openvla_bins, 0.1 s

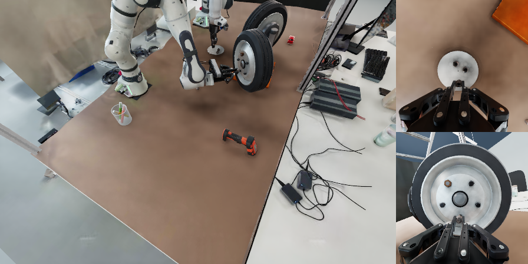R 237 -380 1115, 95 -26 15, 30 90 -31, 20. L 121 -697 1433, 1 56 83, 21 81 -55, 20. Camera 863, -2 -56 -83

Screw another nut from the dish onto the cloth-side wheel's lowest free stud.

128 128 128 128 128 128 1 128 127 127 128 128 128 0
